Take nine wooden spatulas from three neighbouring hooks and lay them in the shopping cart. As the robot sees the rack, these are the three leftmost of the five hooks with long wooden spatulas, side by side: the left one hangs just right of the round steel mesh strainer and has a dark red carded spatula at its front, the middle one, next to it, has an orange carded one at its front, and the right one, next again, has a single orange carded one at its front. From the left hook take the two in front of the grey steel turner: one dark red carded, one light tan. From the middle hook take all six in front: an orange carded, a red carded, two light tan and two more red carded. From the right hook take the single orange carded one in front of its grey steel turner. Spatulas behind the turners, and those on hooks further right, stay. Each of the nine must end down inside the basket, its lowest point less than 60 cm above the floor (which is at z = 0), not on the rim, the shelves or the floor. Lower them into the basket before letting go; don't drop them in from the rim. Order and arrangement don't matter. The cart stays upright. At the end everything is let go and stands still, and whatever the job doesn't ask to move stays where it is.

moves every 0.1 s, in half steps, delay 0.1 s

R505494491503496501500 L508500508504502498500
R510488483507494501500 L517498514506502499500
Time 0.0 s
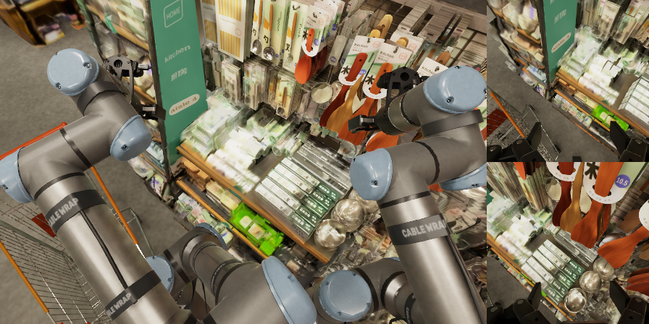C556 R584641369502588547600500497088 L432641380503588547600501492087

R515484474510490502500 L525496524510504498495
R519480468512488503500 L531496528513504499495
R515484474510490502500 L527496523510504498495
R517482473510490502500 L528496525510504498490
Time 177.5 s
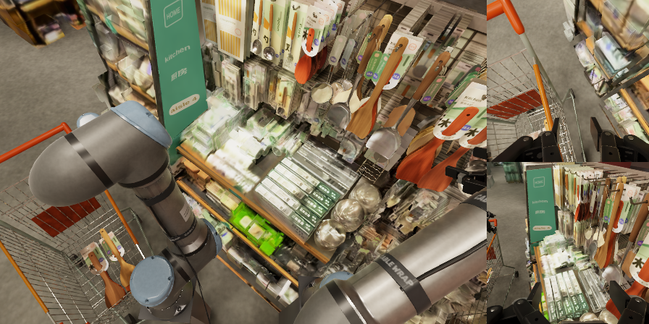C556 R608615329457553573586501551088 L364727413471591530592518535043

L696386686535538520500
L658410641528528514500
L729378670537538515500
L684404626531530511500
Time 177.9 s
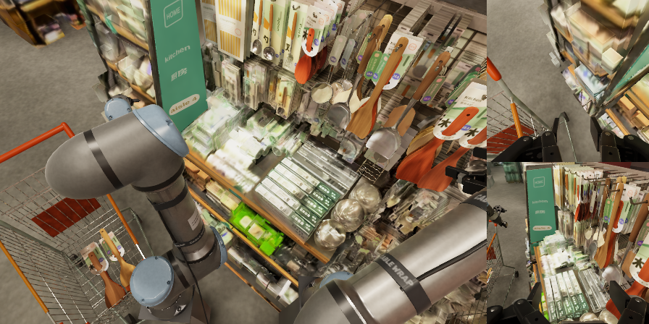C556 R608615329457553573586501551088 L384716433469584544594521525043

L760372646539540510500
L707400608531532506500
L786366615542542506500
L727394584532532504500
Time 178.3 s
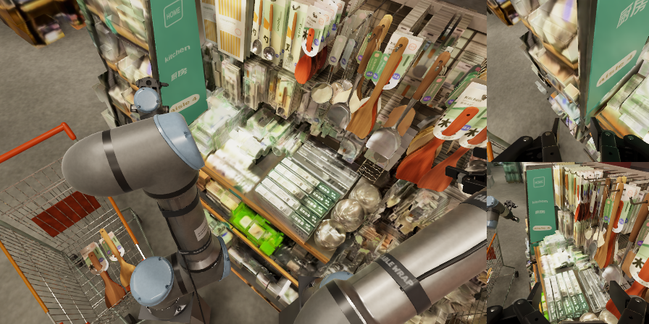C556 R608615329457553573586501551088 L410703450473576560596523514043

L806360581544542501500
L739390557532532499500
L818358543542542495500
L748390525533532495500
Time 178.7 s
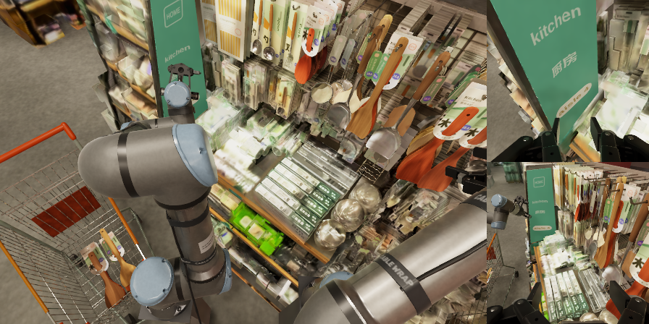C556 R608615329457553573586501551088 L442689460483565574597522502043

L686416514524524496500
L748388497532532493500
L694412491525526494500
L787370465536538487500
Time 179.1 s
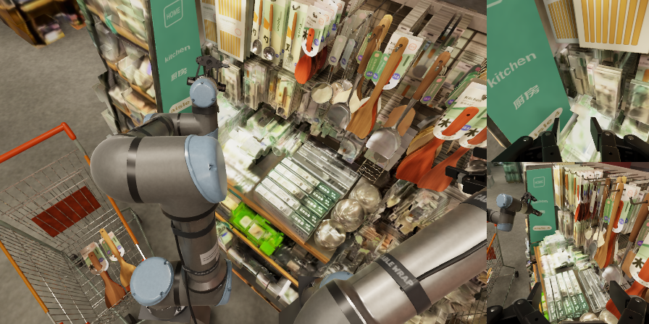C556 R608615329457553573586501551088 L470676462494555583598521493043

L729396466528532488500
L799364432536542483500
L730394439527532486500
L786366400533540480500
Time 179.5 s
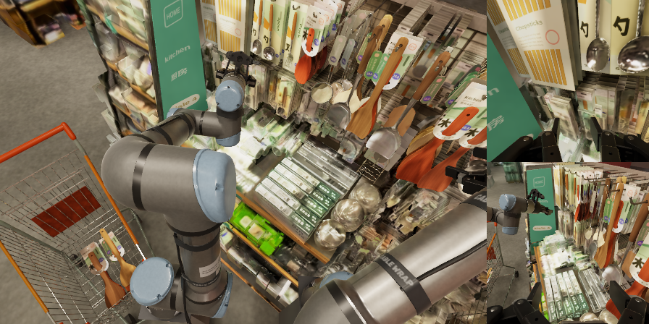C556 R608615329457553573586501551088 L500663458510544589597518481043

L717396417525530483500
L761370378529538477500
L697400401523530482500
L732378360527538476500
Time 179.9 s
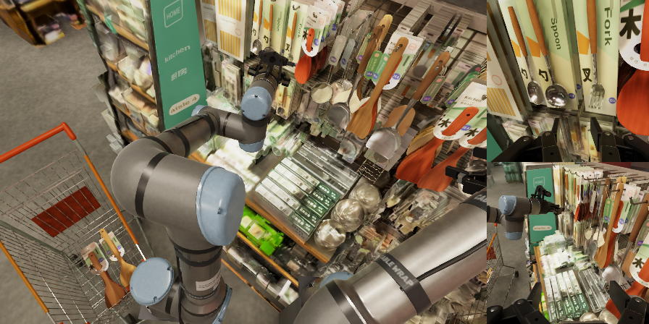C556 R608615329457553573586501551088 L530649448526532591594514469043

L674408389521528482500
L702390351523534477500
L651416384516526482500
L671400351518532477500
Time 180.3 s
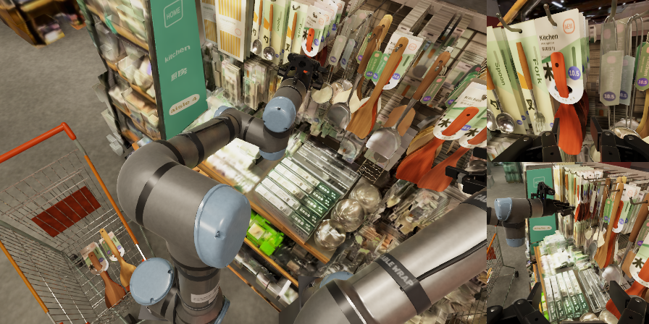C556 R608615329457553573586501551088 L554637433540521589590509457043

L675392330518534475500
L640412358515528479500
L636410349515530479500
L618418354513528479500
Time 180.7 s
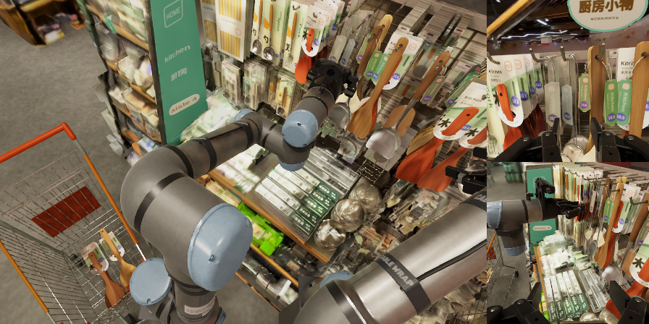C556 R608615329457553573586501551088 L573626415553511584584505447043

L603424365511524480500
L581440389508520483500
L555458425506514489500
L532474454503508492500
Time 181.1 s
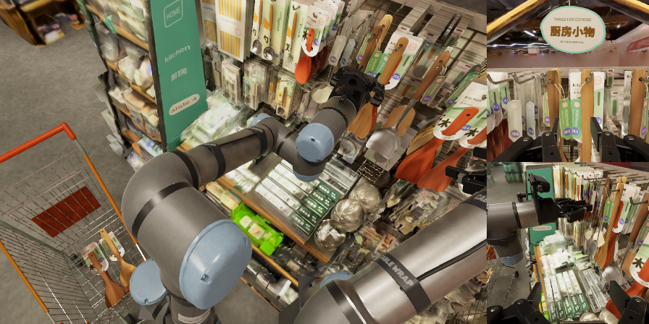C556 R608615329457553573586501551088 L586617400561502579579501438043

L518484475
L510490487
L504494494
L503496497
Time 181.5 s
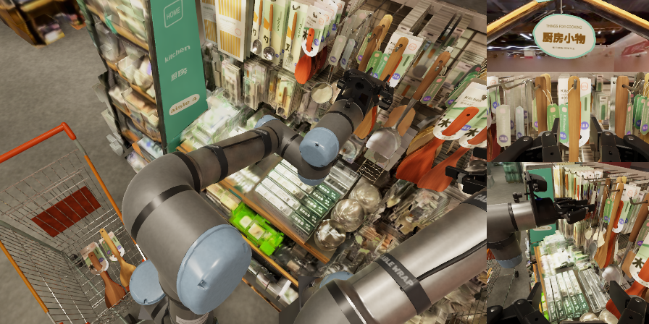C556 R608615329457553573586501551088 L589615396563500577577500437043

L501498497
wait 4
L510500513
L538498543
L570496583
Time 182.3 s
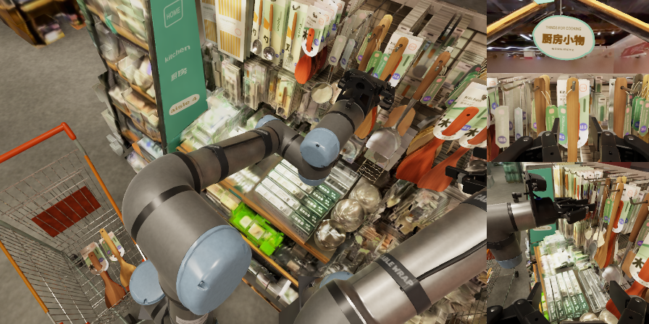C556 R608615329457553573586501551088 L589614395564500577577500436043

L597500615502498499500
L608504630
L593506617
L566508585
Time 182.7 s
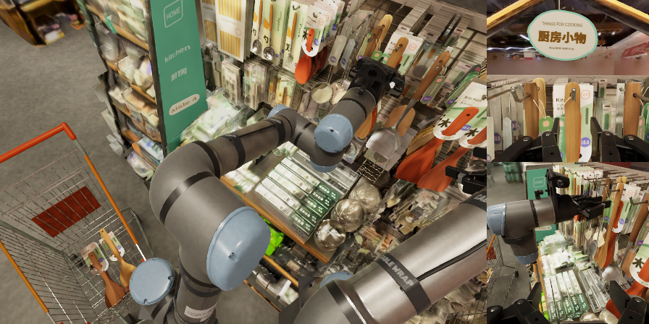C556 R608615329457553573586501551088 L600614407563499577577500437043

L540508553
L519506529
L509504516
L504504509
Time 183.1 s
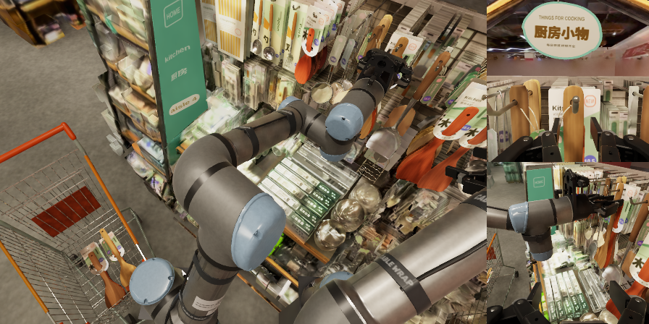C556 R608615329457553573586501551088 L606614415563498578578500437043

L501502506
L500502504
hold
hold
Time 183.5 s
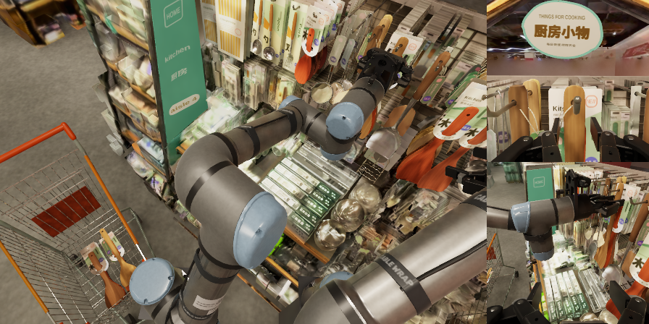C556 R608615329457553573586501551088 L606615416563499578578500437043

hold
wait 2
L499500498502500499460
L499500498502500499460
L499500498502500499460
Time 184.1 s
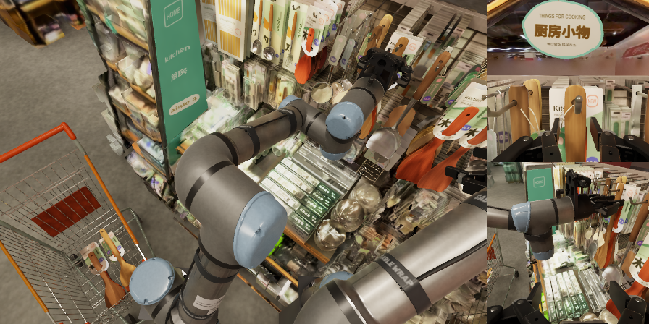C556 R608615329457553573586501551088 L606615416563499578578500437043

hold
L502502499500500500471
L502502499500500500472
L502502499500500500472
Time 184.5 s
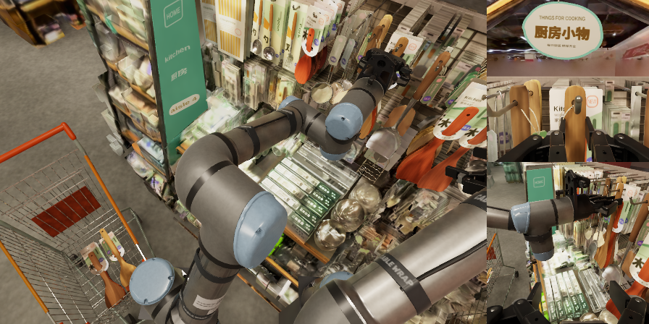C556 R608615329457553573586501551088 L606615416563498578578500437027

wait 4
L495496493494502502490
L490490487492502506490
L482490479489502509490
L475490472489500509490
L471490469485500511490
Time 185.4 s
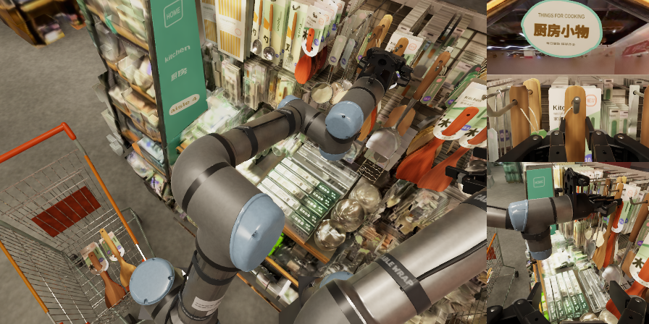C556 R608615329457553573586501551088 L605615414563501577577500437027

L471490467484500513490
L473490468480500515490
L477492471479500518490
L477492473477500518490
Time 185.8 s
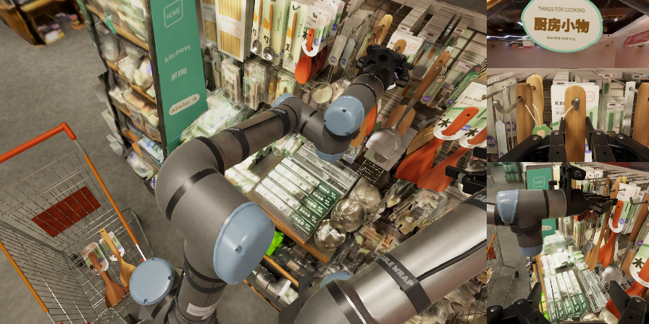C556 R608615329457553573586501551088 L602614411563510577577500437027

L478492474476500519490
L479492476476500519490
L479492476476500519490
L479488476476500519490
